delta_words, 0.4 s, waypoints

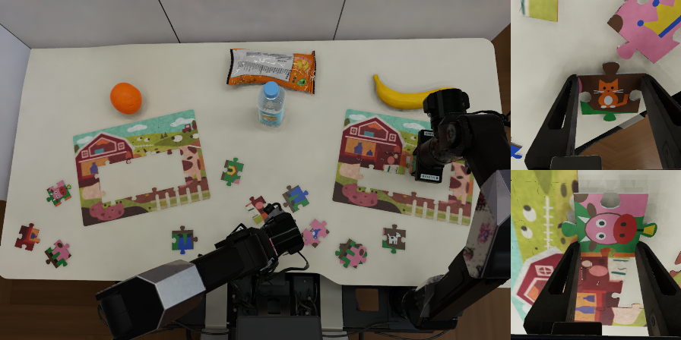R 320 817 169, 0 100 1, -15 1 -99, 44. L -49 837 -21, -1 100 0, 72 0 -70, 49. Camera 849, -5 98 19, 100 5 0

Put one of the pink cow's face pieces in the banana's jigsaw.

R left 3 down 10 away 1 cw 2 close 6 L right 0 tipaway 0 open 15
